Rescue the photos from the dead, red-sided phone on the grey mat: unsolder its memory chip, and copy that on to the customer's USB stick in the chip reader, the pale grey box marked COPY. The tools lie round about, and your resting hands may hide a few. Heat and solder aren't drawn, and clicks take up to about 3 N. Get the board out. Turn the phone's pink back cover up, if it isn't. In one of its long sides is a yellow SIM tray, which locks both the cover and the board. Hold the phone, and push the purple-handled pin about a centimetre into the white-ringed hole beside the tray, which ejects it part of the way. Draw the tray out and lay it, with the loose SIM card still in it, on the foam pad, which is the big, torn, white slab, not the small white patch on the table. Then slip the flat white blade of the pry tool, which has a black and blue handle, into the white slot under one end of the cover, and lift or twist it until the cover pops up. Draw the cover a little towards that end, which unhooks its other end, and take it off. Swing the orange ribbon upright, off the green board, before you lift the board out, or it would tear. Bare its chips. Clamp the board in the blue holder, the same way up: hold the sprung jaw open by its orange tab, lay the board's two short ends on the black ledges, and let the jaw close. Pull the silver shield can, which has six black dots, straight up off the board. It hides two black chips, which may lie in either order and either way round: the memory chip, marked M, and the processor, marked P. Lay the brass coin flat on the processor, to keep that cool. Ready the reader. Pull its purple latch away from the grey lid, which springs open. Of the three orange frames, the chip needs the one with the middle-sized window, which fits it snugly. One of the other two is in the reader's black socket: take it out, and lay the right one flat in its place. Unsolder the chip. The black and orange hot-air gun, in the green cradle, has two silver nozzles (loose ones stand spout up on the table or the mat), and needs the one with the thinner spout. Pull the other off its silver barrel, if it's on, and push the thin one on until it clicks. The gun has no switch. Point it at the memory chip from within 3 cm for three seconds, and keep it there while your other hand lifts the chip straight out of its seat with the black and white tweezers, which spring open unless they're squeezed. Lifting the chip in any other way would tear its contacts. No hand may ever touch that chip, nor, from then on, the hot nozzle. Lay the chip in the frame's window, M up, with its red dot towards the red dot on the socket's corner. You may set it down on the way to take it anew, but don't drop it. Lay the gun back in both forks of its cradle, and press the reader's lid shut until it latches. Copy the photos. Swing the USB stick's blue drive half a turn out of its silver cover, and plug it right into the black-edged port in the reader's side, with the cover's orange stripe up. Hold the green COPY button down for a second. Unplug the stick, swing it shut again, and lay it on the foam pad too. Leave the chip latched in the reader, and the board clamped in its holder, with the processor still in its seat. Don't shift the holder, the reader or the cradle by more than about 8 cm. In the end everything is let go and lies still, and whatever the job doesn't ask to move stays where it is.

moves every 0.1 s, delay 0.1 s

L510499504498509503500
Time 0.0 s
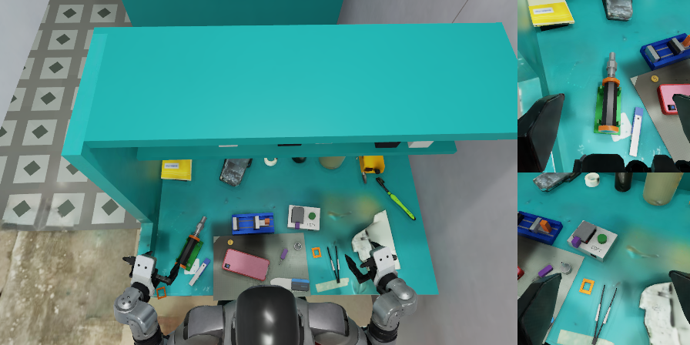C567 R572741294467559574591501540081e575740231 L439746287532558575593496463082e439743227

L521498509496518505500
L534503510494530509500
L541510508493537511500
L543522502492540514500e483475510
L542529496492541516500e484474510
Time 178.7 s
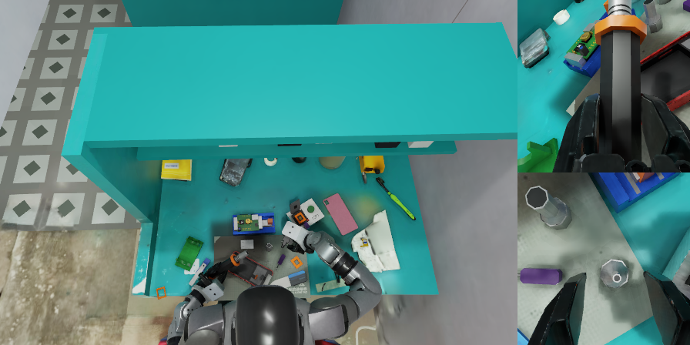C567 R529792309461589522547498588043e573739265 L477783285557537573557547432028e451744214

R499503501500516501500
R499506501500513501500
R499510500499509501500
R499513500499505501500
R499514500
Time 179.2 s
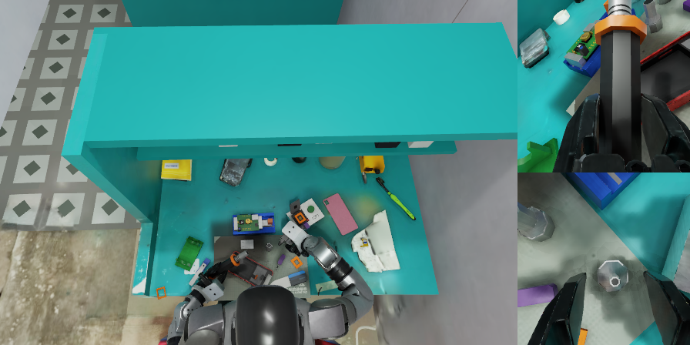C567 R530795310466589530564499577043e570745262 L477783285557537573557547432028e451744214

R498509499
R498506498
R497502498
R498502498
R497501498500499500469
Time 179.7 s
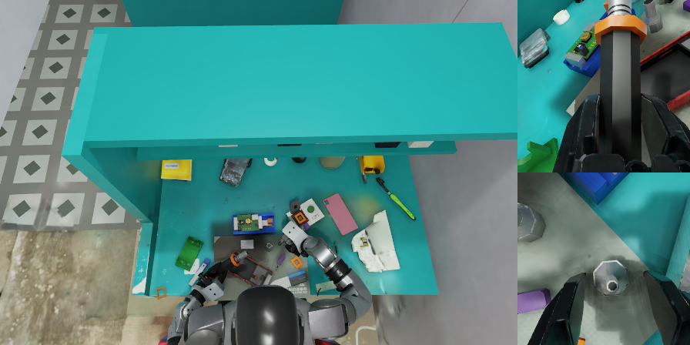C567 R530798310466589530565499576043e569745261 L477783285557537573557547432028e451744214

R497501498500499500469
R497501498499499500482
R497501498499499500490
R497501497499499500490
R497501498500499500490
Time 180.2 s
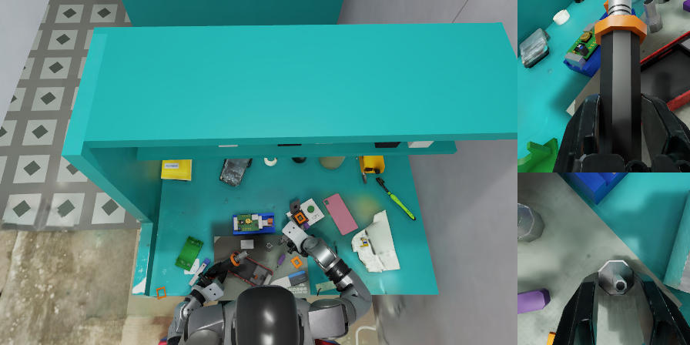C567 R530798310466589530565499576024e569745261 L477783285557537573557547432028e451744214

R497501498
R497501498
R497490498
R497480497
R488471495496498510490
R478467494492498520490
R470469491489497528490
R467470490488496532490
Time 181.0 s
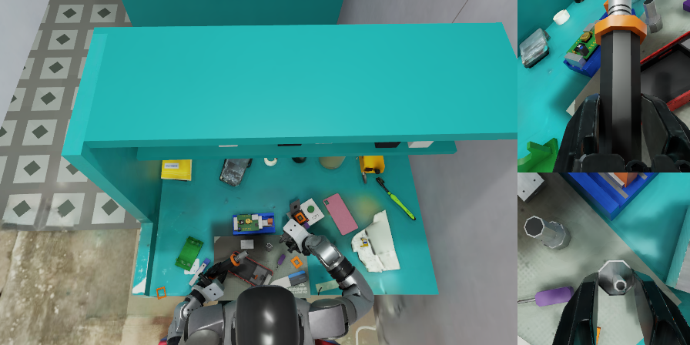C567 R526790308456586525563511577024e570744262 L477783285557537573557547432028e451744214

R471475492489497529490
R476479493491498524490
R477481493491498522490
R476480493491498523490
R474479492490497526490
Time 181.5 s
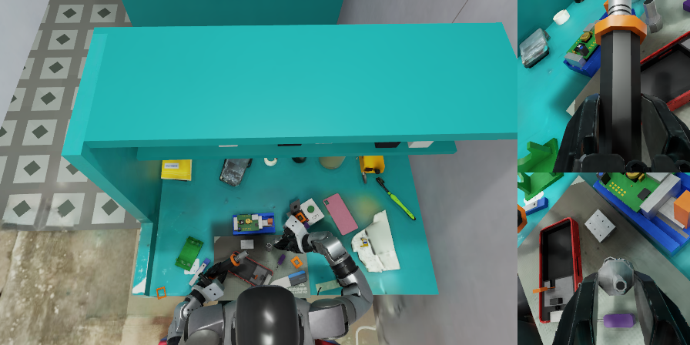C567 R515781304427567510551545574024e569745262 L477783285557537573557547432028e451744214

R472475492490497529490
R476478493491498526490e488510499
R480481494492498521490e488509499
R483484495493498518490
R484486494493498517490
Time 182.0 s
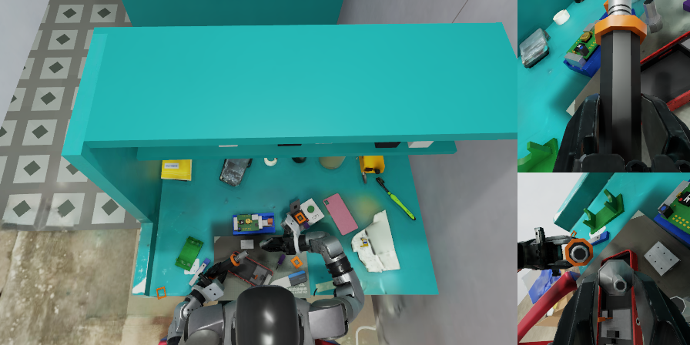C567 R504773301408538499528570566024e565748262 L477783285557537573557547432028e451744214

R481488494494498516490
R479490492495499514490
R481496491497499509490
R482501490498499505490
R488501494499498503490
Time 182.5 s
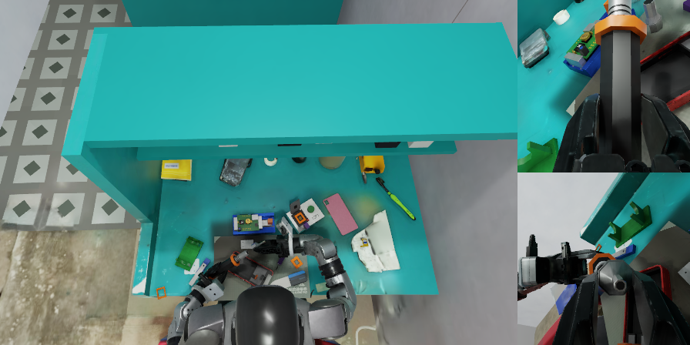C567 R497770298403523497516578561024e561751261 L477783285557537573557547432028e451744214

R493499496
R497499497
R497497497
R497497497
R497497497
R497497497
R497497497
R497497497
R497497498
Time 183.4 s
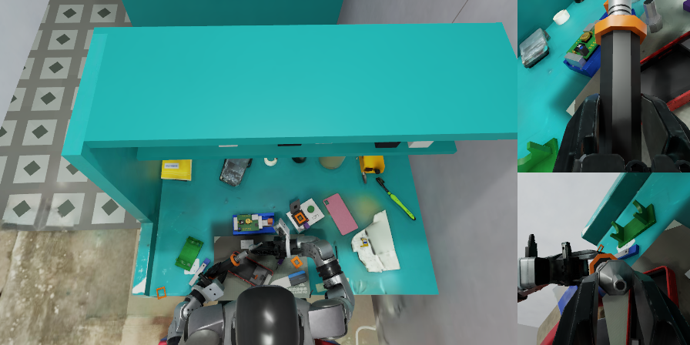C567 R496771297402522496515578560024e560752260 L477783285557537573557547432028e451744214

R498497498
R498497499
R498498499
R499498499
R499498499
R499498500
R499498500
R499498500
R499498500
R499498500
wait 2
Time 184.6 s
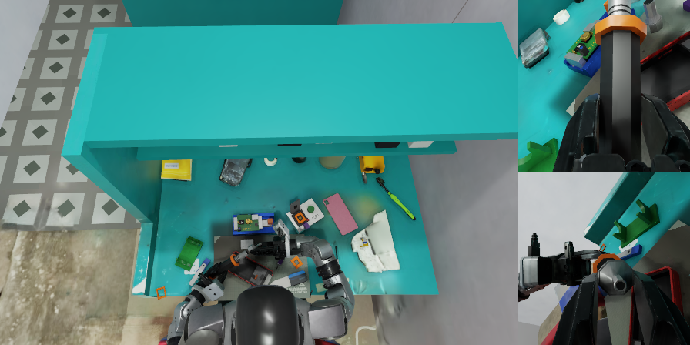C567 R495770297402521495514579560024e560752260 L477783285557537573557547432028e451744214

hold
hold
R497500498499501500490
R495501496
R493501495
R494502496499501500490
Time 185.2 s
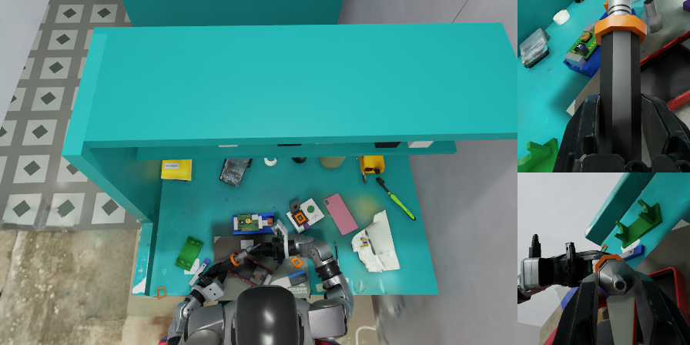C567 R494770296402520495514579560024e559752260 L477783285557537573557547432028e451744214

R493504495
R492505494
R491505495
R491505495
R491506494
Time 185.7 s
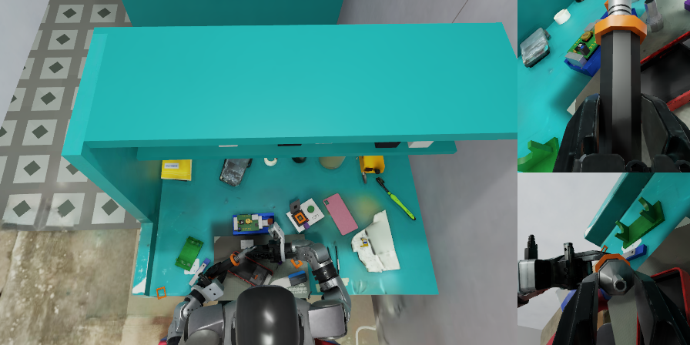C567 R491772295402521496515580559024e558753259 L477783285557537574557547433028e451744214

R491506494
R494504495
R495503496
R499500497 L502499499
R501499498 L502499499
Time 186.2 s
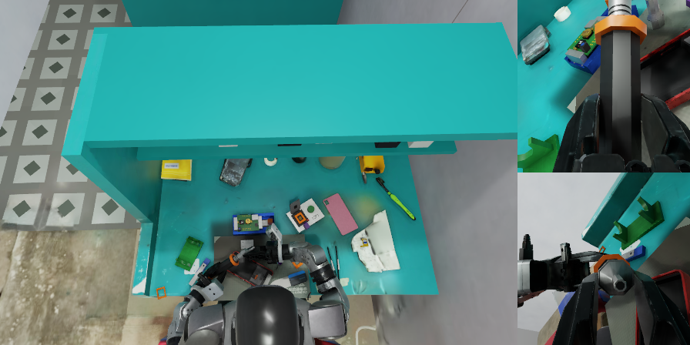C567 R490773294402521498516579559024e557754258 L476784285556537574558547433028e451744214

R503498499 L502499499
R504496500 L502499500
R502498499
R500499499
hold
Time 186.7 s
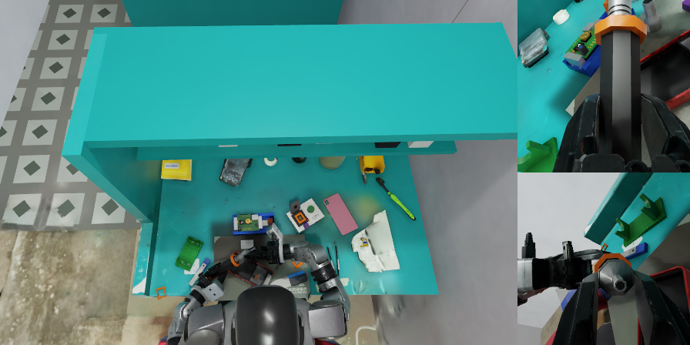C567 R490772294402521496514580559024e557754258 L477783285557537573557547432028e451744214

hold
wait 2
R500500500500500501524
R500500500500500500524
R500501500500500500515
R501502500
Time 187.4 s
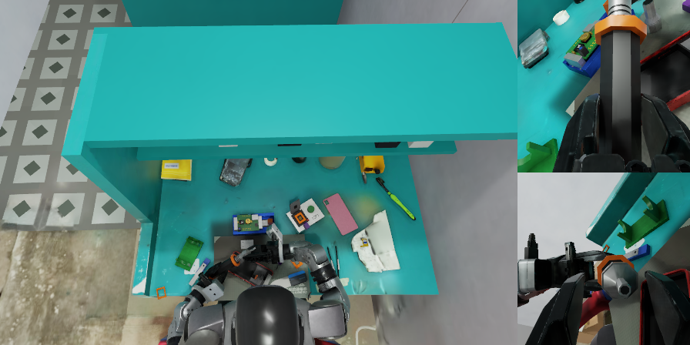C567 R490772294402520496513580559045e557753258 L477783285557536573557547432028e451744214

R510497504
R519492508
R526488511
R527486512500501500500
R539503508503507494500
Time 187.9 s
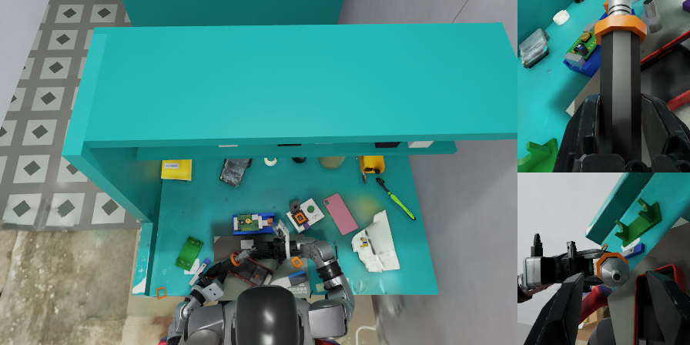C567 R496769296402521496514579559046e561752258 L477783285557536573557547432028e451744214

R551519504506513488500
R558530501511518483500
R559532502514520479500
R549527502516521479495
R541522503517520479495
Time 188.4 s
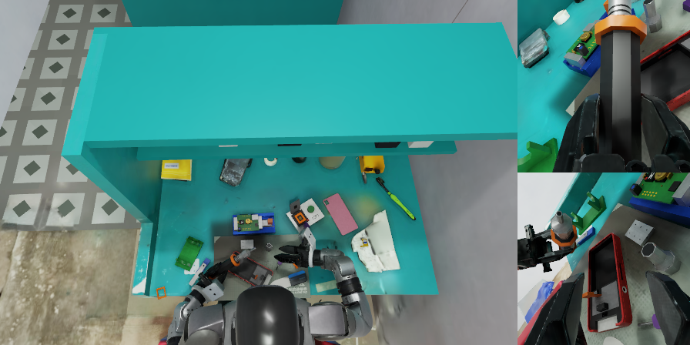C567 R518780296410538519542569560045e569748246 L477783285557537573557547432028e451744214

R528514504515516482500
R521509504513513485500
R525509501514517482500e485499466
R534511497517523477500
R553507494516528473500
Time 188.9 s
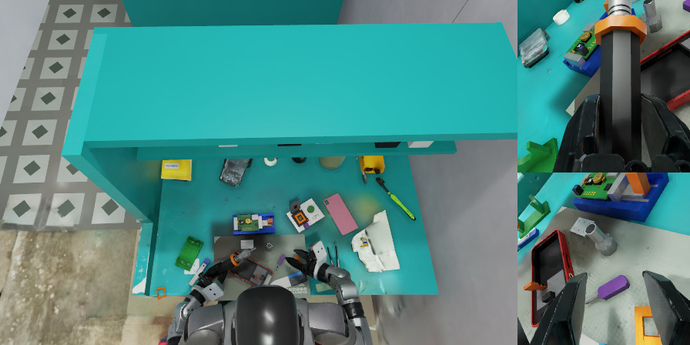C567 R529786297429550551571544556041e567747230 L477783285557537573557547432028e451744214

R566502493514529473500
R571497492510528477500
R571495491508526480500
R563499490505522484500
R554503489503519486500
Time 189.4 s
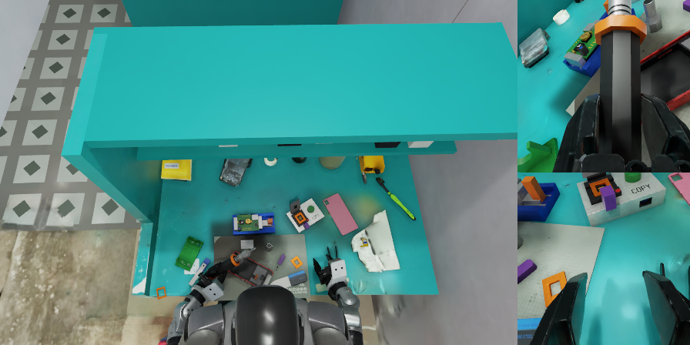C567 R556786295474552581596510524041e559743216 L477783285557537573557547432028e451744214

R535511491500512491500
R520517492499506494500
R510514494498502496500e494505503
R506509494498501497500
R505505494497500497500
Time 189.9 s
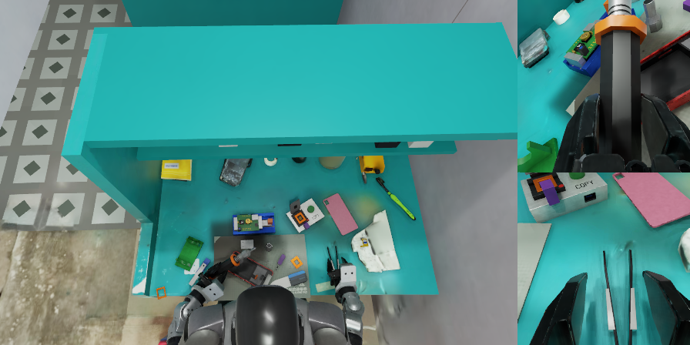C567 R567789295490551586599502511041e557744216 L477783285557537573557547432028e451744214

R505504494497500497500
R503504494497500498500
R503503495498500498500
R503503495498500498500
R503503494498500498500
R503503495498500498500
R503503495498500498500
R503503494498500498500
R504504494498500498500
R504503494498500498500
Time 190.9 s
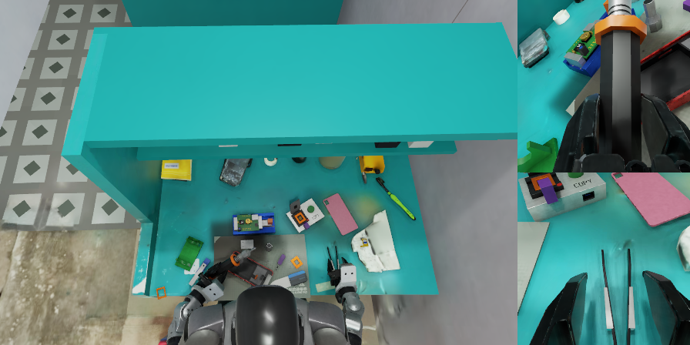C567 R567789295490551586599501510041e556745216 L477783285557537573557547432028e451744214

R504504494497500498500
R503503495497500498500
R503503495497500498500
R503503495498500498500
R503503495498500498500
